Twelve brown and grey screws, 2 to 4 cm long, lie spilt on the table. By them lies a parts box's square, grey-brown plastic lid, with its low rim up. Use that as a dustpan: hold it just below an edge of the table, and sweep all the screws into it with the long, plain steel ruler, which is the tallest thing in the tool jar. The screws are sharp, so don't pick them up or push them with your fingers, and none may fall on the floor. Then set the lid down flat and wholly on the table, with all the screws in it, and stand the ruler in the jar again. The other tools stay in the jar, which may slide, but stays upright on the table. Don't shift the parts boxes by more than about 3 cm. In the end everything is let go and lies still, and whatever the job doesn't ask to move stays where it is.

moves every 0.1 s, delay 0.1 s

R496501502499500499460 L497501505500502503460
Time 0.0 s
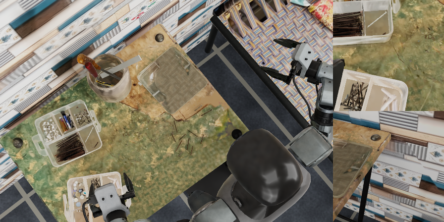C580 R574764338415528545548502588082e610774280 L466768253475558577595499531082e502767204

R493502503498501498460 L495503509499504506460
R487503506498502497464 L491505519499506511474
R483504507498502496483 L489506525498507515493
R478507509497502495493e498497512 L490504534497507519500e498506512
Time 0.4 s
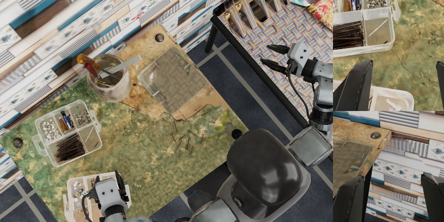C580 R570766340417531546549504587032e609774282 L464769259475555579597509525042e502769207

R475510510497503494500e496497513 L492503538497507521500e497505512
R480507506497502496500 L498502528498506514500
R481509505498502497500 L502499530499504513500
R480511508499503496500 L502498534500502515500
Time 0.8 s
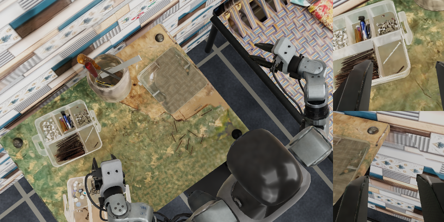C580 R563769342420538547552505585031e607774286 L462770270469553579594527518042e502771212

R481511508499503496500 L503497533500502515500
R481513508498503495500 L506496533501501515500
R481514508498503495500 L508494536502500516500
R481514508499503495500 L509493537503500515500
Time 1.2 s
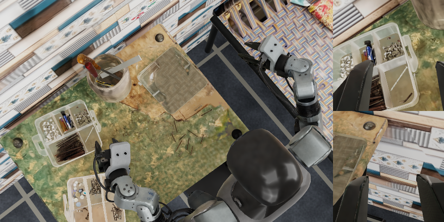C580 R556774345424543549555503583031e603774288 L464769282461545580588544518042e501773218

R482515508499504495500 L511492536504499515500
R481516508499504495500 L513491536506498515500
R482514508499503496500 L514490534506498514500
R481516508499504495500 L515488535508499514500
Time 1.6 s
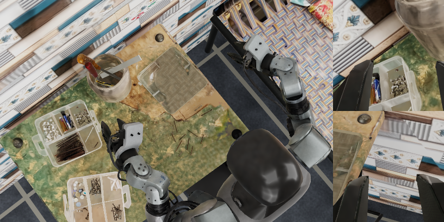C580 R550780347429548551559502581031e598775290 L468767295453534582580556522042e503775225

R479517509499505495500 L515487536511499514500
R481514507499504496500 L513489529510500512500
R480516507499504495500 L513486528513501512500
R477518508499505495500 L514484529516502511500
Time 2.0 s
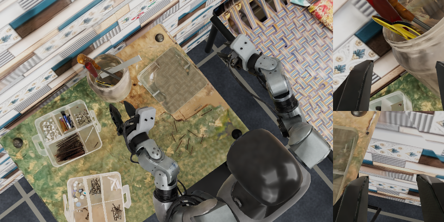C580 R544786350435554553564501577031e591776291 L472765306449518584572563530042e506778231

R471520507498506495500 L515483528520506508500
R471519506497506494500 L512484523520508506500
R480512504499504496500 L509488514515507503500
R483509501498504496500 L505490508513507499500
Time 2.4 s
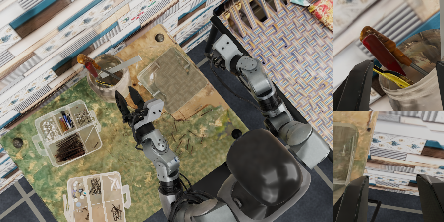C580 R535795351442561555569500572031e583775291 L475762314454496589569562538042e510780233

R481506499498504497500 L504491505513508497500
R480504499498503497500 L504491505513508496500
R483503498498503497500 L504492503512508495500
R485500497499502498500 L503493502510508494500
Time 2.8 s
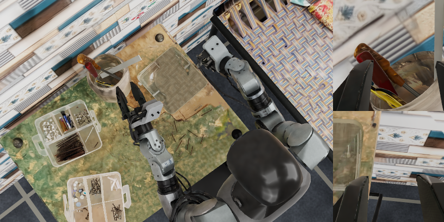C580 R531798351448565555573501568031e577775291 L476760316461487591575554539042e511780233

R486498496499501498500 L502493501509507494500
R488497498500501499500 L502493501508506495500
R490495499 L503494501506505497500
R490494498501500500500 L503494501506505497500
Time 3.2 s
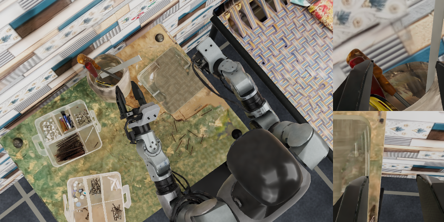C580 R528800349450568554574501567031e573774291 L477760316467483593580546538042e511780232

R489492498501500499500 L503494501506505496500
R488493497 L502494501506505496500
R489493497501500500500 L502493501505505496500
R491493499 L502493501504503498500
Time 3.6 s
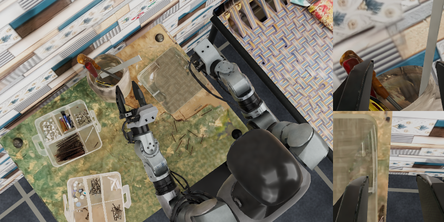C580 R526800348452569554575501566031e571773290 L477761316471481594584541535042e511780233

R492492500 L502492501504502499500
R493492501 L502492501503501500500
R493491501 L502492501
R493492501 L502492501
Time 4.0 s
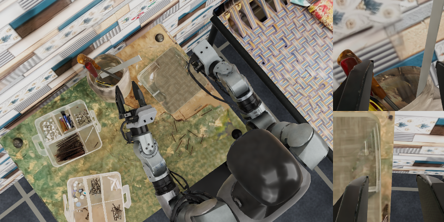C580 R526800348453569554576501565031e571773290 L477760316471480594585540535042e511780233

R494491501 L502494500
R495494501 L501496500
R497495500 L501498500
R497497500
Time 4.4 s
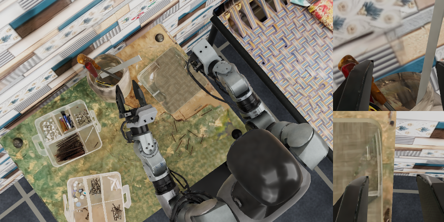C580 R525799348452568555575501566031e570773290 L477759316472478593585539535042e511780233

R498498500
hold
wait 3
R500503500499500499500 L502501503501498500500
R500507499498500498500 L504503506502495500500
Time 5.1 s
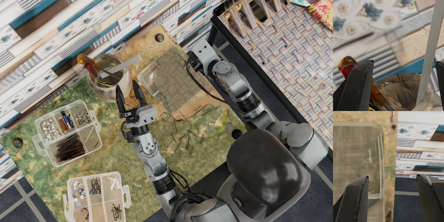C580 R524798348452568555575500566031e570773290 L477758316471477593585538536042e512781234

R500512499497500497500 L509507512504491500500
R500514499497500497500 L511510516504489501500
R500510499 L509508512503492501500
R500509499498501499500 L507506512502494502500
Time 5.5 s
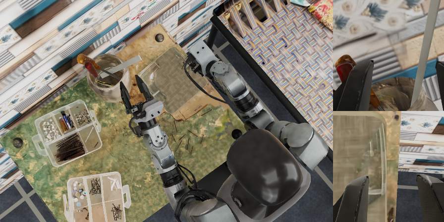C580 R524802348454572552575499567031e569772291 L480760321460472587581535548042e516781238

R500508500498501499500 L506504512502494501500
R501509500 L507504513502494501500
R500507500498500499500 L506505511501494501500
R500505500 L505504509500496501500
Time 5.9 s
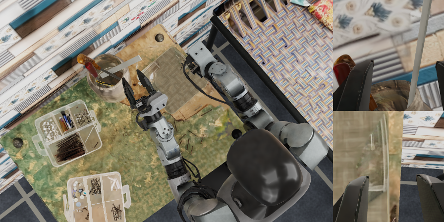C580 R524804347455573552575499566031e569772290 L480761324453469583576533556042e518781242

R501506500498501499500 L504503508500497501500
R501505501498501499500 L502501508501497502500
R501506500 L502500508501497501500
R501507499 L502500508501497501500
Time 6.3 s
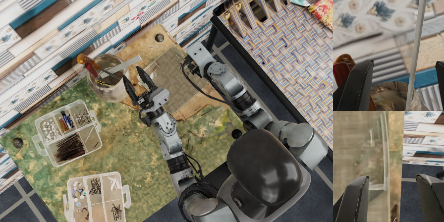C580 R524806347457575550575499566031e569772291 L480761326449468579573532560042e519780245

R501504500 L502501506
R501504500 L503502505
R502503499 L503501503
R501502499 L504500503
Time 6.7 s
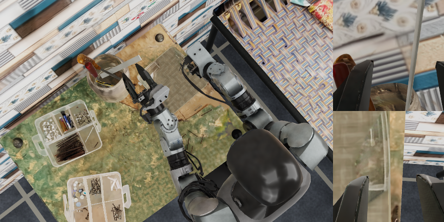C580 R524807347457575550575499566031e568772291 L479761327447467578572531562042e519780247

L504500502
R501502500 L504500502
L504500502
L502500502
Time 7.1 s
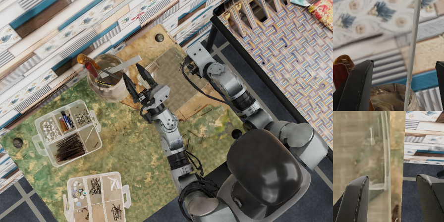C580 R524807347456575550575500566031e568772291 L480761327447467578572532562042e519780247

hold
hold
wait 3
R500504499 L498499504
R500508498 L497499507
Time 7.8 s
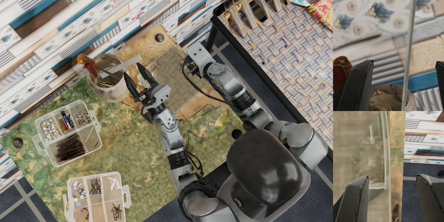C580 R524808347456575550575500566031e569772290 L480761328448467579572532561042e519779247

R500508498 L496499507
R499506499 L496500505
R499505499 L496500505
R499505499 L495500505501500500500
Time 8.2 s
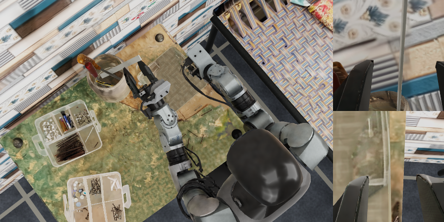C580 R524811347457575550575499566031e569773290 L480760331449467579572533561042e518778250

R499503499 L495500503
R498503500 L496501500
R499504499 L496500498
R499504499 L497499498
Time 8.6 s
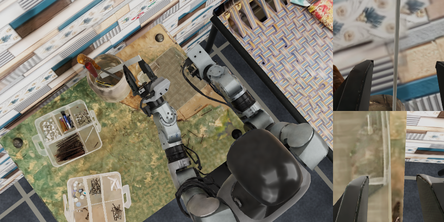C580 R524811347456574551575499566031e569773290 L480760332450466580572534560042e517777251

R499504498 L496499498
R500504498498500499470 L496499498501499499460
R501504497498500499470 L497500499501499499460
R503504498498500498484 L498500499500500499475
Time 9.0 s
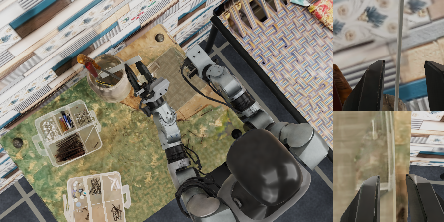C580 R523811347455574551575500566002e569773290 L479760332449466579572532561006e517777251

R503504498 L500500500500500500495
R503504498
R503504498
R502503498
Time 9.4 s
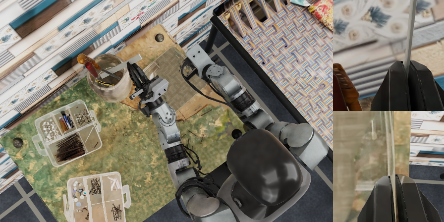C580 R523811347455574550575500566002e569772290 L479760332448466578572532562002e517777251

R502503499
R502503499
R502503499
R502503499
R502503498
R502503498
R502503499
R502503499
R501496499 L500493500499500498499
R500489500500500500499 L501484500499500497499
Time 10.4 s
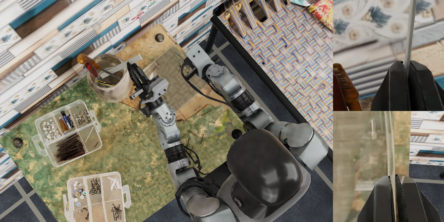C580 R523811347456574550575500566002e569772290 L479760332448466579572533561002e517777251

R500484501 L501471499499500495499
R497479503 L501463498500500493499
R494481504503499502499 L499458497499499492499
R491482506505498504499 L500455497500499492499
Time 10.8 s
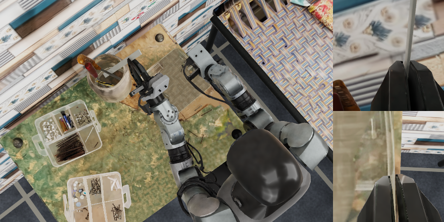C580 R527811345460579547576500565002e569772290 L480749332447471580575529560002e518776253

R489483507506498504499 L499465497499499493499
R489484507506498504499 L499468496499499493499
R490486507505499504499 L499465497498499492499
R489486506505498504499 L500467497499500493499
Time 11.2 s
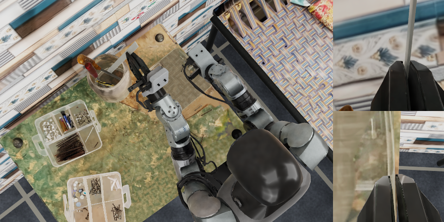C580 R526810346460578548576499565002e569772291 L481735332445477580577522560002e518771259

R491488505504499504499 L499468497498499493499
R494492503502499503499 L499467497497499492499
R496495502 L500468497498499493499
R498498501 L498475497497499493499
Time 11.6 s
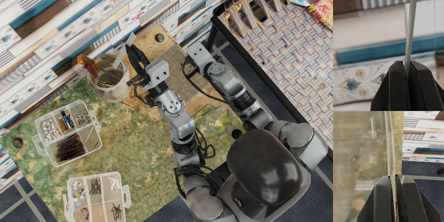C580 R524807347457575550575499566002e568772291 L481722331444482581579517559002e517763267

L497479498497499494499
L498480498498499494499
L498487499498499495499
L498491499498499496499
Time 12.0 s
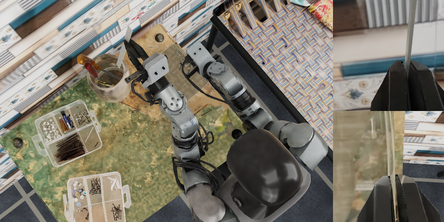C580 R524806347456575550575500566002e568772291 L481714330442487581580512559002e516754272

L499491500498499497499
L499491500
L499492500
L499493500499499498499
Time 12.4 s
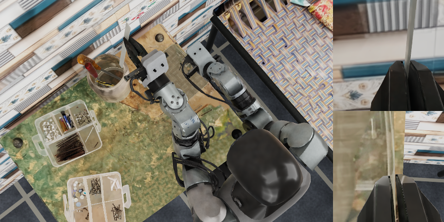C580 R524807347456575550575500566002e568772291 L481711331442490581580511559002e516750273

L499492499
L499492499
L500493499500499499499
L499494499
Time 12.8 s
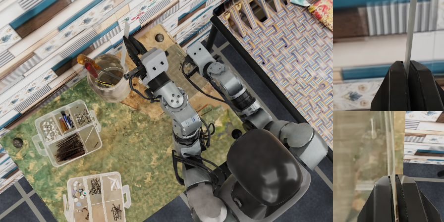C580 R524807347456575550575500566002e568772291 L481709331442491581580510559002e516748274

L499496499
L500497499
L500497499
L500497499
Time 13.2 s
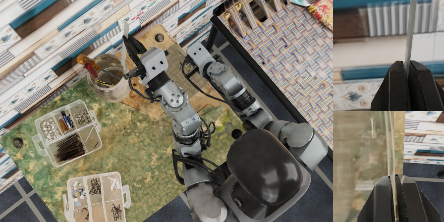C580 R524807347456575550575500566002e568772291 L481709330442491581580509559002e516747274

L500498500
hold
hold
hold
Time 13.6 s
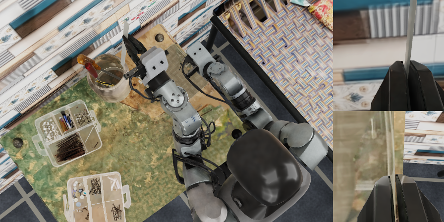C580 R524807347456575550575500566002e569772291 L481708330441491580580510559002e516746274

hold
R507500500 L505499504498502503499
R514500500 L509498508497503506499
R526499500 L516497514494505512499
R531498499 L522495518493507516499
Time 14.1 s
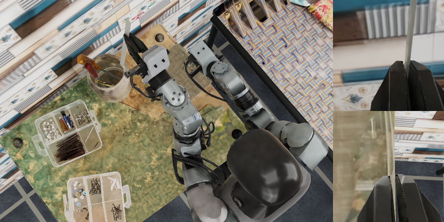C580 R529807348457575550576500565002e572773291 L483708332444491582581516557002e516746274

R534497499501501500499 L524497520491507518499
R534497498 L526499521489508519499
R535498498 L524502520488507519499
R536498499500501501499 L522504518488507519499
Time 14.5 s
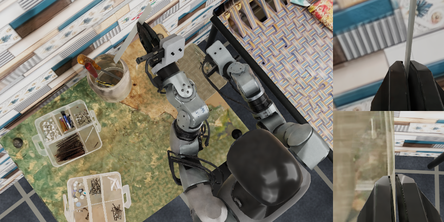C580 R542807348458575551576499565002e581776290 L491707339453489588578541547002e513744274

R536498499500502501499 L521507517487507518499
R538498500 L519508515486507518499
R540498501500503501499 L517511513486506517499
R540498501500503501499 L514514511485505516499
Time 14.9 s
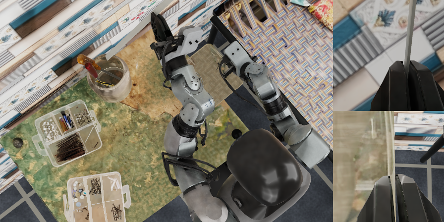C580 R555807347459575551577499564002e591777288 L498710344463494593570564532002e510741273

R539497501501503501499 L513516509485505515499
R540497502501503501499 L511517507484505515499
R541497502501503501499 L509520505483505514499
R542498502 L508522503483504514499
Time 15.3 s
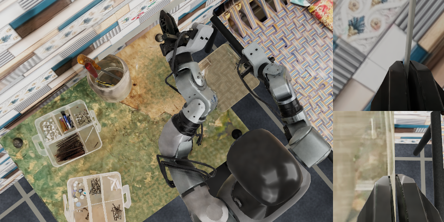C580 R568807347459575552578500562002e600777285 L503715347469506595557581513002e508738272

R541498502 L507524500482504513499
R540497503 L505525498482504512499
R535503502 L504526495482504511499
R529508501 L504528494482504510499
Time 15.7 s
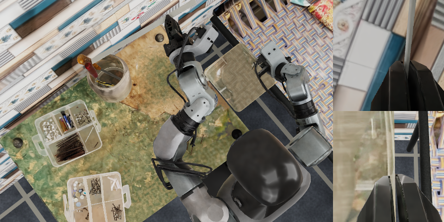C580 R580806347458575552578500562002e606775282 L506724346472522593542590491002e505735271

R519517501500503499499 L503529491481504510499
R514524501501503498499 L502530488481504509499
R511530501501503498499 L501531485480504508499
R510531500501502497499 L502532484480504507499
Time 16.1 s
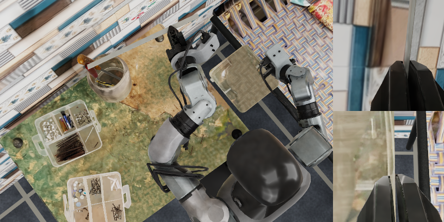C580 R582813347457574553579501562002e607776280 L507736342473541587529590467002e502732269

R510532499500502497499 L501532481480504507499
R508531499501501497499 L501533480480504506499
R504525496 L501532477480505505499
R500519493 L501532476480505504499
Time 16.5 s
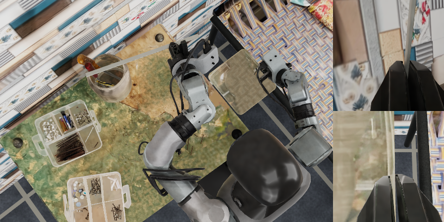C580 R582824347459574553579500561002e605777279 L507748335473559576517580443002e499731266

R501510494 L501520483487503502499
R500505495500500498499 L502519483488503501499
R498502495500498498499 L501522479486503501499
R499502495 L500518483488503501499
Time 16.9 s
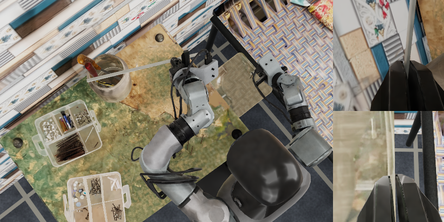C580 R579826345458574553578499563002e603778278 L508757328474572565510568428002e497730264

R497501496500495498499 L501519481487503500499
R495501497499492498499 L502522477486503500499
R496501498500492498499 L501518480488503500499
R496502498500491498499 L502520479487503500499
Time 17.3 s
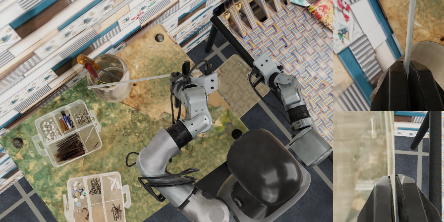C580 R575825345454574549572498569002e604777279 L509765320475581553504555417002e496730263

R495503498499489499499 L502524475485504499499
R496502500499491499499 L502521478487503499499
R496503499499491499499 L503521476487503498499
R495503498499489498499 L504523473486504498499
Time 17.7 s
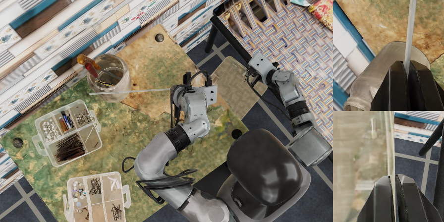C580 R571825345448574543563499578002e604776282 L509772312476589540499541409002e494731261

R497502499500490498499 L503520475487503498499
R496502499500490498499 L504520474487504498499
R494502498500490499499 L505522471485504498499
R496502499500491499499 L505520473487504498499e497498496
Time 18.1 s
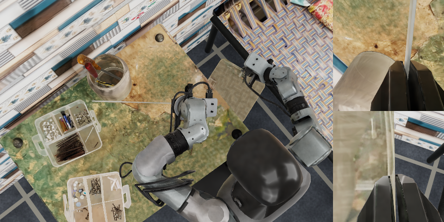C580 R567825345443574535551498586002e604775286 L510780302478594524493524403002e493732260

R496503498499491499499 L506520472487505497499e497497496
R495503499499490498499 L505521469486505497499
R495502499499490498499 L506519471487504497499
R495503497499490498499 L507519470487505497499
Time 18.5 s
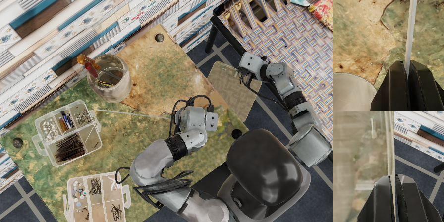C580 R563825345439575527539498592002e602774289 L512787292480597510486507401002e492732258

R494503497500490499499 L507520468486506497499
R494502497500491499499 L507519469486505497499
R494502497500491499499 L508518468487506497499
R493502496499491499499 L508518466487507496499e498504498
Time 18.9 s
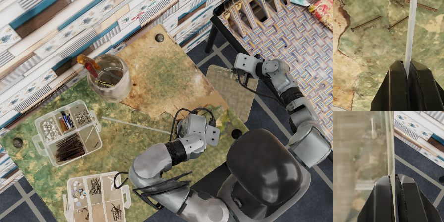C580 R559825343436575519526498596002e600773293 L514794282482598496479492403002e491734257

R494502497499492499499 L509517468487507496499e499503498
R496502496500494499499 L509517466487507496499
R496502495500495499499 L510517465488509496499
R496501496500497499499 L510516465489509495499
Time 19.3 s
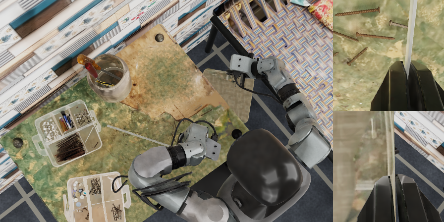C580 R555825342435575512517498599002e599772295 L516800270484597483468478408002e491736257

R498501497 L510514469491509495499
R501501499 L509512474494509496499
R503500501 L509510477495509496499
R504501501 L508508480496508496499
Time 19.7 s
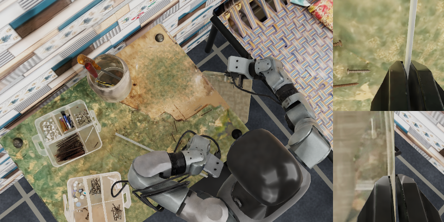C580 R554825341435575511514498599002e598772295 L518804260485596476457472414002e490739256

R503501501 L506506487497504497499
R503501501 L506505489498505497499
R503501501 L506504490500506496499
R503501501 L506504490500507496499
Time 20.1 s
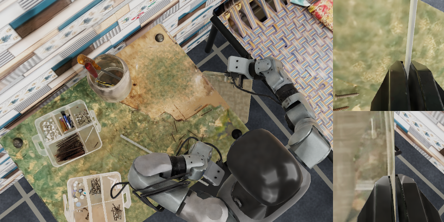C580 R554825341435575511515498599002e598772295 L519806256485596475450471418002e490740256

R503501500 L505504490500505496499
R502501500 L505503491500504497499
L505503491500504497499
L505502493499503498499
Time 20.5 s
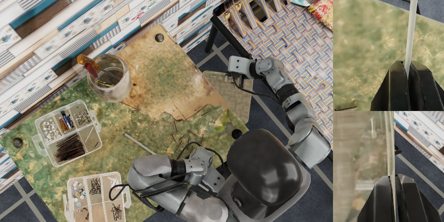C580 R554826341435575511515498599002e598772295 L520807254486596477444473422002e490740256

L505503494502506496499
L505503495504509495499
L504502495503506496499
L503500497501503498499
